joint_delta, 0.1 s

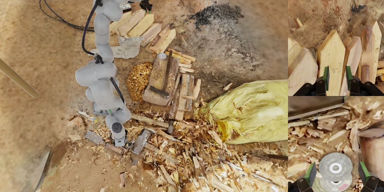R joints -58 1 -14 -167 -5 168 -25, 102 -508 24, -1 -1 -100, -67 -74 2, 88. L joints 20 6 34 -114 -20 131 10, 405 674 282, 29 7 -95, 81 -56 21, 37. Camera 260 -875 1524, 3 45 -89, 100 -7 0

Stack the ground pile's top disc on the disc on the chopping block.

R497494500482531512470500 L500500500500500500500499
